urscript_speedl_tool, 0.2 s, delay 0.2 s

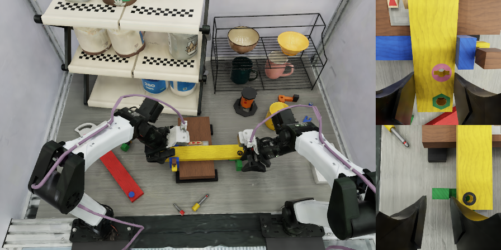R 175 852 380, -79 61 -3, -3 1 100, 34. L -95 868 425, 51 86 1, 3 -1 -100, 50. Camera 953, -1 85 53, 100 1 0

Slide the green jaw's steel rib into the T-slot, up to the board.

speedl(in_tool([0.000, 0.000, 0.003, 0.00, 0.00, 0.00]), a=5) # right
rq_move(172) # right
speedl(in_tool([0.000, 0.000, 0.000, 0.00, 0.00, 0.00]), a=5) # left
rq_move(234) # left
